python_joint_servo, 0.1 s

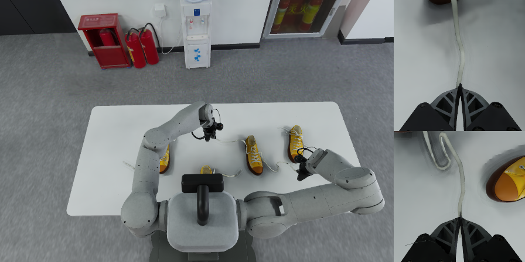R joints 74 -28 -128 -99 57 8 26, 277 -510 80, 17 3 -99, 75 -65 11, 3. L joints 9 -89 17 -45 -33 20 -61, 491 -80 71, -7 -28 -96, -97 26 -1, 3. Camera -129 1 1268, 49 2 -87, -1 -100 -2
right.servo_j([1.292, -0.487, -2.229, -1.725, 0.998, 0.148, 0.461])
right.gripper.move(0.003)
left.servo_j([0.166, -1.547, 0.297, -0.791, -0.572, 0.355, -1.064])
left.gripper.move(0.003)

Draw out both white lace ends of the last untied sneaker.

right.servo_j([1.235, -0.415, -2.163, -1.758, 0.976, 0.217, 0.401])
right.gripper.move(0.000)
left.servo_j([0.215, -1.612, 0.301, -0.701, -0.571, 0.328, -1.052])
left.gripper.move(0.000)
